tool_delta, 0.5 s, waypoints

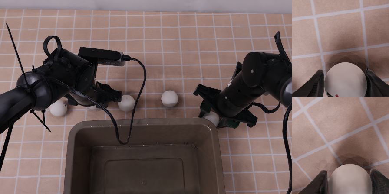R 153 683 243, -24 97 -5, 86 19 -47, 39. L -123 682 288, 2 99 17, 99 0 -12, 39. Camera 709, 0 92 40, 100 0 0

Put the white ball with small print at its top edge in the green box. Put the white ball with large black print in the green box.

R482495435500499500496 L516500431500500500495
